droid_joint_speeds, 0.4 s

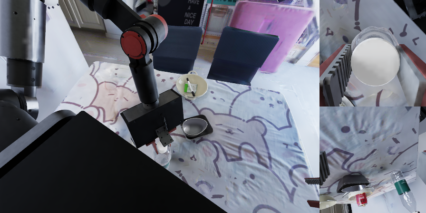R joints 25 80 -81 -78 26 -58 -105, 396 -301 163, -22 57 -79, -96 2 29, 70. L joints -45 73 30 -123 45 -44 -143, 239 123 236, -11 -28 -96, -91 41 -1, 33. Torso joints 523. Base. Head 34 54. Camera 98 35 665, 48 33 -81, 57 -82 0

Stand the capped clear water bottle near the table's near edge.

[0.00, 0.00, 0.00, 0.00, 0.00, 0.00, 0.00, 0.00, 0.05, 0.04, 0.07, -0.03, 0.09, 0.10, -0.03, 0.62, 0.000, 0.000, 0.000, 0.000, 0.00, 0.00]
